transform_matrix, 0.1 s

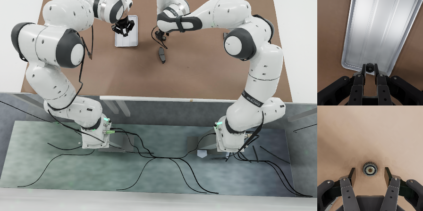R 542 1 21, -2 -1 -100, 72 -69 -1, 56. L 521 242 69, 0 0 -100, 33 -94 0, 20. Camera -230 24 1069, 29 0 -96, 3 -100 1
right matrix: 0.694 0.719 -0.021 0.542 0.719 -0.695 -0.011 0.001 -0.022 -0.008 -1.000 0.021; gripper: 0.056
left matrix: 0.942 0.334 0.000 0.521 0.334 -0.942 0.002 0.242 0.001 -0.002 -1.000 0.069; gripper: 0.020

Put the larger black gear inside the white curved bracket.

right matrix: 0.708 0.707 0.003 0.545 0.707 -0.708 -0.001 0.002 0.001 0.003 -1.000 0.013; gripper: 0.057
left matrix: 0.942 0.335 0.001 0.522 0.335 -0.942 0.002 0.242 0.002 -0.001 -1.000 0.069; gripper: 0.000
